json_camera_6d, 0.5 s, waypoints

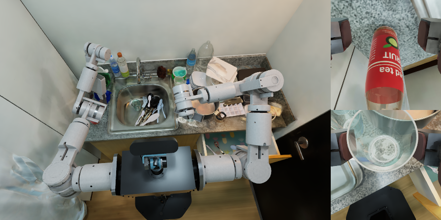R 172 31 1170, 19 4 98, 91 38 -19, 69. L -486 -23 1262, -17 70 70, 87 44 -24, 102. Camera 1571, 0 -46 -89
{"right": {"position": [0.172, 0.031, 1.170], "rotation": [0.378, -0.925, -0.036, 0.905, 0.378, -0.195], "gripper": 0.069}, "left": {"position": [-0.486, -0.023, 1.262], "rotation": [0.471, -0.564, 0.678, 0.867, 0.440, -0.236], "gripper": 0.102}}

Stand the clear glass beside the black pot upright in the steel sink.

{"right": {"position": [0.012, 0.001, 1.189], "rotation": [-0.109, -0.994, -0.014, 0.991, -0.110, 0.070], "gripper": 0.068}, "left": {"position": [-0.486, -0.023, 1.262], "rotation": [0.470, -0.564, 0.679, 0.867, 0.439, -0.236], "gripper": 0.101}}
